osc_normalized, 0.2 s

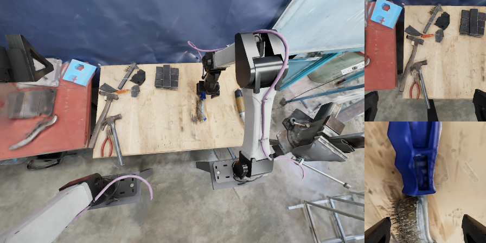R 382 -212 53, -15 1 -99, -17 -99 1, 66. L 270 276 497, 48 -3 -88, -2 -100 2, 90. Camera 63 2 741, 26 -9 -96, -13 -99 6

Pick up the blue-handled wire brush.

[0.003, 0.005, -0.070, -0.004, -0.008, 0.011, -0.46, 0.000, 0.000, 0.000, 0.000, 0.000, 0.000, -1.00]
